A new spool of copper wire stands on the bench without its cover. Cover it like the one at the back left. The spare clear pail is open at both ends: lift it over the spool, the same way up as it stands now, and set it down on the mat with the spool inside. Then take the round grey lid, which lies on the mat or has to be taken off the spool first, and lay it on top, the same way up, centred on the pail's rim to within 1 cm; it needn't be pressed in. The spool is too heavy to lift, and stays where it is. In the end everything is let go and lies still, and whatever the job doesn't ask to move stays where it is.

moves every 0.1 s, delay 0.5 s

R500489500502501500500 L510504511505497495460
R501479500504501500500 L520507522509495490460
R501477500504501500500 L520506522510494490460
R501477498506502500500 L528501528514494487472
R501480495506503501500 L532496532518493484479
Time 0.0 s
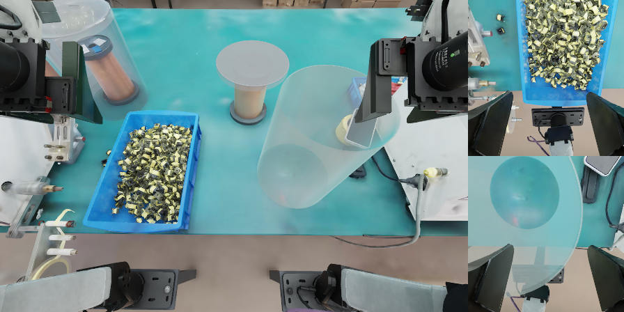C560 R564565311499588547600501499087 L428563310504589545600498495087

R501485494504503501500 L528494526516494485492
R502482494509504501500 L530494529516494482500
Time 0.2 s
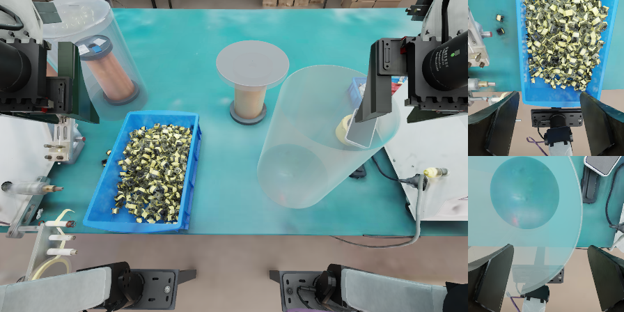C560 R564563312500587549600501499087 L429566312504589545600496498049

R502480495512505501500 L532494533517494480500
R501482495511505501500 L528493526515496483500
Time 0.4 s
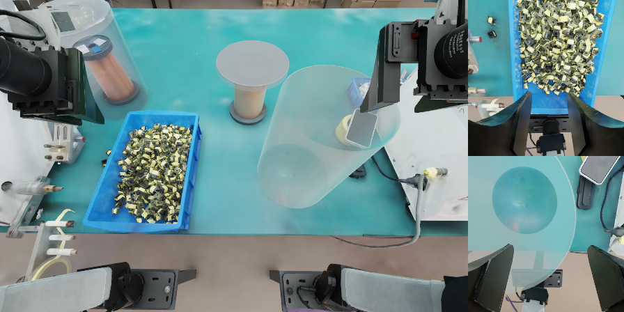C560 R565558313501585553600500499087 L431569316507588548600492501028

R501479498515505501500 L531491528515496481500
R503481501517505501500 L533489532516496479500
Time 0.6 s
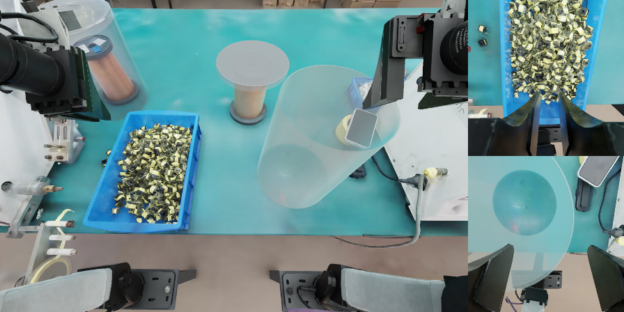C560 R565557313501584554600500498087 L436571319510585552599486503021

R504482503519506500500 L538492534516497475500
R504479505522506499500 L540493536516497473500
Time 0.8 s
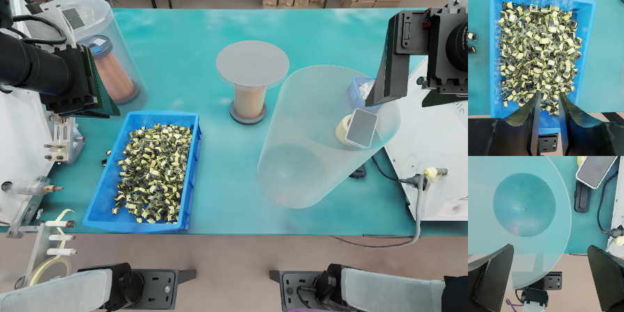C560 R566556313502583556600500496087 L439572323514581557597479507021

R504478508524506499500 L540490536516498471500
R506478509524506498500 L541488537516498470500
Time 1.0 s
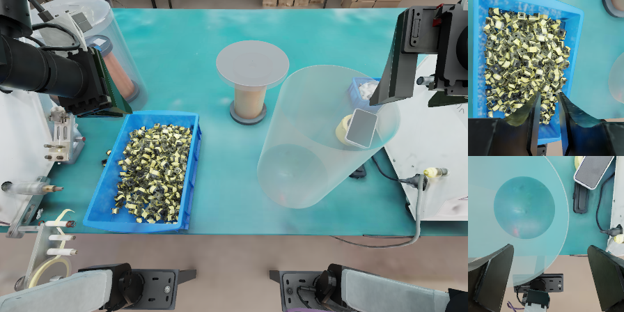C560 R565554312503580560600500495087 L442574326518578560596472508021

R507478510524507498500 L541486536515500470500
R508478511525507497500 L541488536513501470500
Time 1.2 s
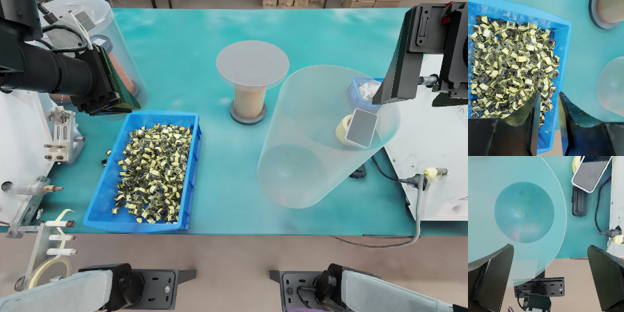C560 R566554311505578563600500492087 L445576329522575563593465509021

R508479510524507497500 L540490535511502469500
R510478509524508496500 L539494533509503469500
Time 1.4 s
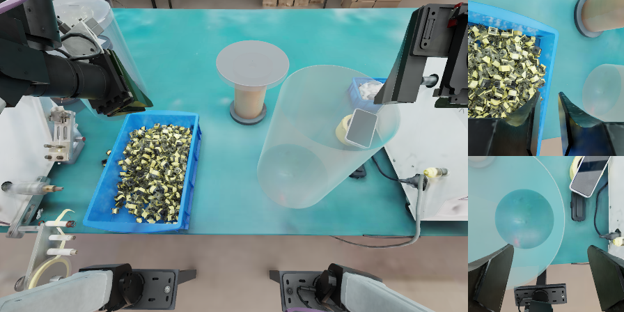C560 R566553311507571570599500490087 L451579334530568567587451511021

R510477509524508495500 L539494531507504469500
R510479509523508495500 L539491529507505469500
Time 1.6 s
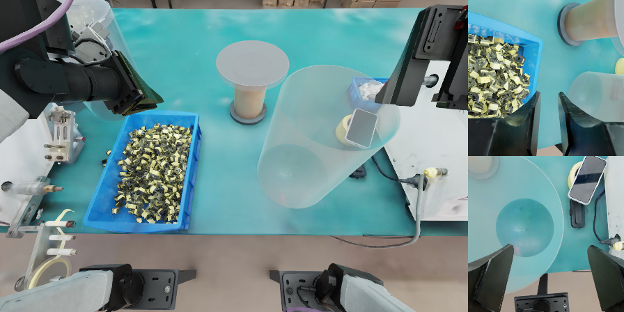C560 R566552311509565576599500488087 L456580339536560571579440510021

R509481509522507495500 L538489527507506469500
R509482508521507495500 L537489524506507470500
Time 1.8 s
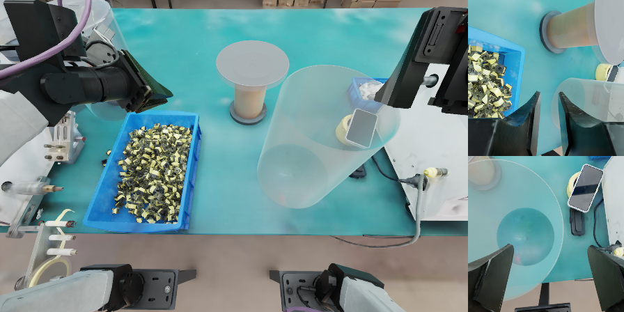C560 R567552311511559580599501486087 L461581343543553573571430509021

R507481507517505496500 L528487516506506477500
R506482506515504497468 L526486512506507479500
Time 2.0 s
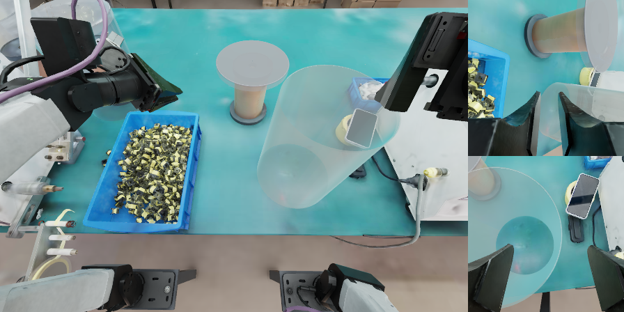C560 R567552312514552584599500483087 L465584348549546574560421509021

R505483506514504497468 L524486510506507481500
R504488504512504498481 L524490510505507481500
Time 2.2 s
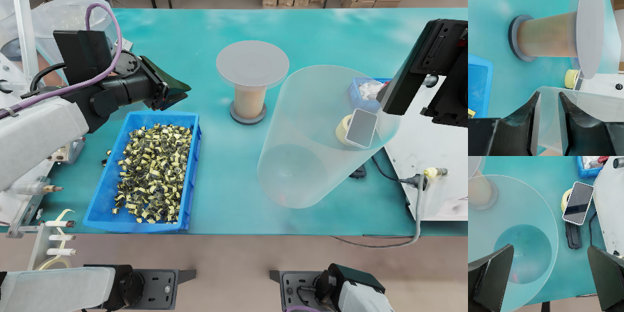C560 R569553312518546587598500480087 L470585352555539574549413508021

R503486502511503498500 L519494505503507486500
R503485502511503498500 L517493503503506487500
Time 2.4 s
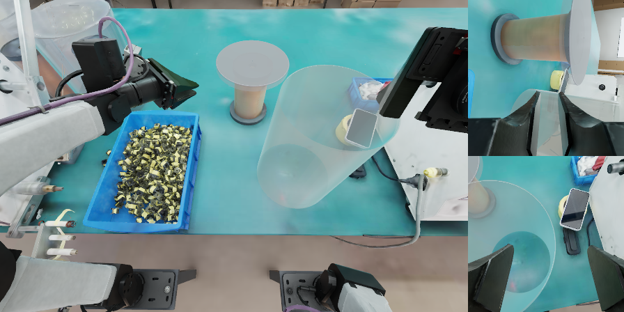C560 R569554312520541589598499478087 L474587356560532573538408508021

R503486502510503499500 L515490502503506489500
R503488501509503499500 L516493502503506489500
